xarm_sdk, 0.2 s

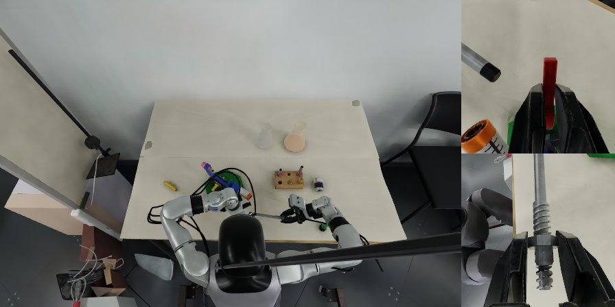R 201 -170 94, -6 83 -56, 95 -13 -29, 23. L 225 0 92, -2 -19 -98, -35 92 -17, 9. Camera -96 17 1053, 53 1 -85, -3 -100 -3
right.set_servo_cartesian([200.8, -170.1, 94.2, -153.0, -51.0, 60.6])
right.set_gripper_position(232)
left.set_servo_cartesian([225.0, -0.2, 91.9, -169.9, -4.9, -160.0])
left.set_gripper_position(93)

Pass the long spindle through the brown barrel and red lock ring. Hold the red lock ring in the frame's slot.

right.set_servo_cartesian([185.8, -167.7, 107.8, -138.3, -47.6, 43.4])
right.set_gripper_position(0)
left.set_servo_cartesian([229.8, 3.7, 112.0, -163.8, -12.2, -153.3])
left.set_gripper_position(0)
